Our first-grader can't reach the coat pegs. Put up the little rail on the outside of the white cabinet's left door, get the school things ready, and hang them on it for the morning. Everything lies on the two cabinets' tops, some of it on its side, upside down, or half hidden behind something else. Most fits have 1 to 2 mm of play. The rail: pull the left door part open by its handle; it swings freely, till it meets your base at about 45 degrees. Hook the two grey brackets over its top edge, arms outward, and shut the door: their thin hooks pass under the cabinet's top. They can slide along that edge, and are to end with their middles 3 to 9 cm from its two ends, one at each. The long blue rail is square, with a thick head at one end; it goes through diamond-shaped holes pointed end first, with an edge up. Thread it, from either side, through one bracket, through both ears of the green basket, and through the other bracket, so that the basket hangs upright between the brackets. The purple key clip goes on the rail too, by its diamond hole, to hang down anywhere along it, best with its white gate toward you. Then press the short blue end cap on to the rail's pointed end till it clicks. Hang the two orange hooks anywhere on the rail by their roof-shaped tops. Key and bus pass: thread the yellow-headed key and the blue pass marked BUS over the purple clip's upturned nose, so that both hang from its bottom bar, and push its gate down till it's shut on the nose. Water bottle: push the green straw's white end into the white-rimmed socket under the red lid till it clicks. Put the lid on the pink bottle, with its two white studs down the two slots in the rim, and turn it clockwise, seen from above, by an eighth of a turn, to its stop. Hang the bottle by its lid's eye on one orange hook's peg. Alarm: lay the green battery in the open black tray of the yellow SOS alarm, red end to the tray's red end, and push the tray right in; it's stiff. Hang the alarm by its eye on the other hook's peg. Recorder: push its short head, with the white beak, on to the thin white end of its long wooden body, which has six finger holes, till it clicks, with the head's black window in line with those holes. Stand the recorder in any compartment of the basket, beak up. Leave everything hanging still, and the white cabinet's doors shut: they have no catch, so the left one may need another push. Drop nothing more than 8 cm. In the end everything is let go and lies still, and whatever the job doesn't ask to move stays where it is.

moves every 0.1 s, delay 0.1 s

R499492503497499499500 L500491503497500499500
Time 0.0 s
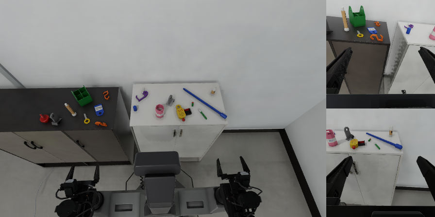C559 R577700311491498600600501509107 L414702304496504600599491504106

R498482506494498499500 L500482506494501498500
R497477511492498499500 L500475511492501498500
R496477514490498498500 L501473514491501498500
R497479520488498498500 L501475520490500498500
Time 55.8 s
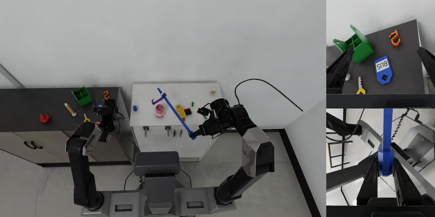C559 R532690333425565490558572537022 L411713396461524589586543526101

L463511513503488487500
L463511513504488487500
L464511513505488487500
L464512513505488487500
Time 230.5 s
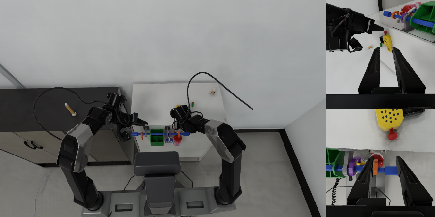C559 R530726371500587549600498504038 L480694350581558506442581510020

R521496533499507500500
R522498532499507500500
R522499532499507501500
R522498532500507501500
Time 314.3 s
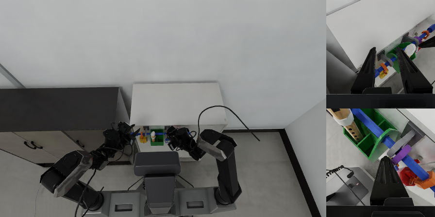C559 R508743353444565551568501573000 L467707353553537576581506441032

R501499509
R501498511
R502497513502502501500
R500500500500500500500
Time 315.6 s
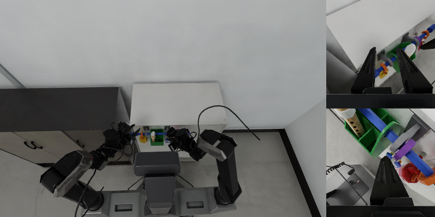C559 R510742347445567550567501574004 L467707353553537576581506441032

R508475474500498501525
R507472474500499501523
R506470473501499502508
R502479482
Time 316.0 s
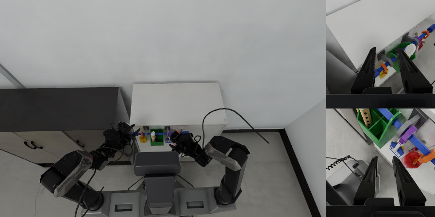C559 R513734339444567549567501574030 L467707353553537576581506441032

R499489491
R499498497
R500500497
R500501498
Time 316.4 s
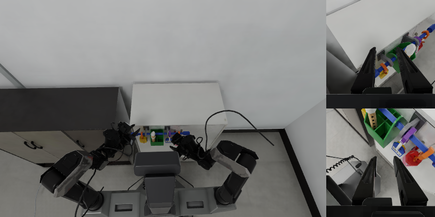C559 R513732338443565550567502575030 L467707353553537576581506441032

R500501498
hold
hold
hold
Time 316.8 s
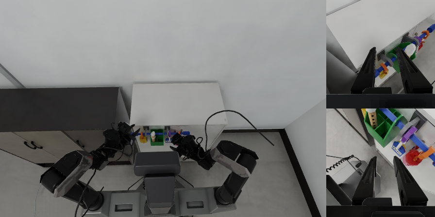C559 R513732338443566549567502575030 L467707353553537576581506441032

hold
hold
hold
hold
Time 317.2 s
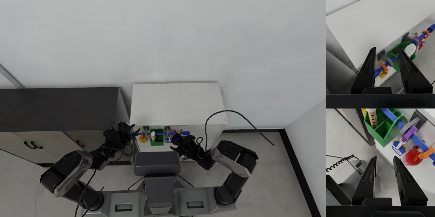C559 R513732338443566549567502575030 L467707353553537576581506441032

hold
hold
hold
hold
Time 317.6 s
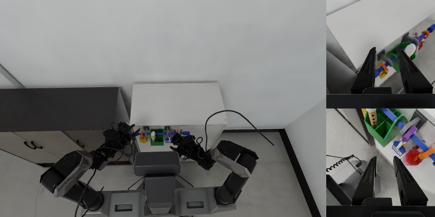C559 R513732337443566549566502575030 L467707353553537576581506441032

done
